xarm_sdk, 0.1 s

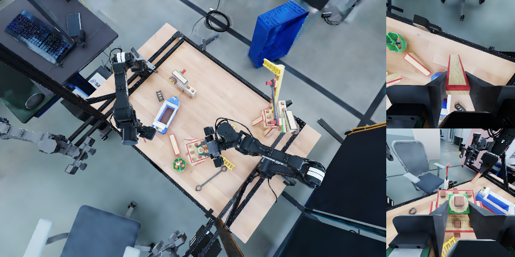R -160 -137 197, -70 53 -48, 53 83 15, 31. L -282 154 154, -7 -7 -99, -33 94 -5, 31. Camera -271 -193 1109, 18 16 -97, 65 -76 0
right.set_servo_cartesian([-159.6, -137.5, 196.5, 162.9, -59.7, 162.3])
right.set_gripper_position(331)
left.set_servo_cartesian([-281.6, 153.6, 153.8, -177.3, -5.1, -160.9])
left.set_gripper_position(332)

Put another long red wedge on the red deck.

right.set_servo_cartesian([-158.5, -145.0, 190.5, 164.7, -58.6, 160.3])
right.set_gripper_position(0)
left.set_servo_cartesian([-246.2, 99.8, 185.7, -171.2, -7.7, -171.3])
left.set_gripper_position(0)
